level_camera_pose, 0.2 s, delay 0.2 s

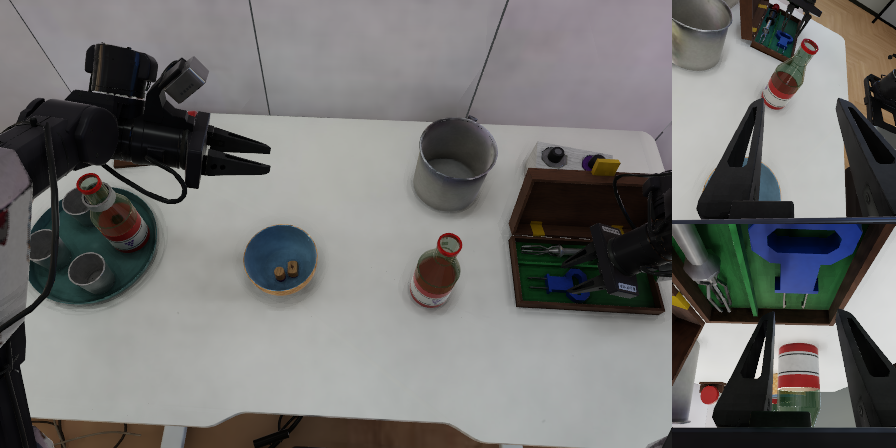R 376 733 303, -45 89 1, 1 2 -100, 39. L -97 504 366, 97 26 0, 12 -43 -90, 47. Camera 790, 0 88 48, 100 0 0
R594683326455589501501502400039 L476626342597526500512457410047

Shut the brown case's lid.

R599663334483598514556521420019 L476626341597526500512458410048
